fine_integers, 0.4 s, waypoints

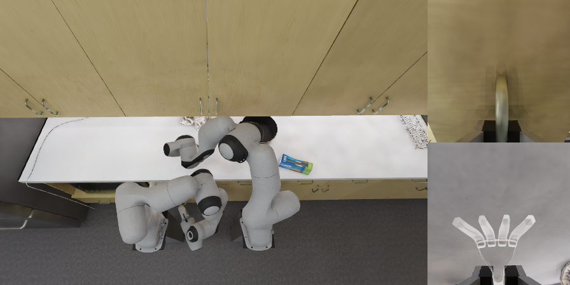R 444 31 48, 39 -60 -70, 86 51 3, 10. L 120 160 -115, 91 42 0, 0 0 -100, 8. Camera -160 -46 1230, 48 -1 -88, -1 -100 1
44439,3148,4837,11948,20789,-4601,981,11962,15971,-11514,-13860,8854,-8809,759

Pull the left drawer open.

39352,6854,4416,14140,19967,-5644,0,9072,15965,-11312,-13852,8846,-8789,0
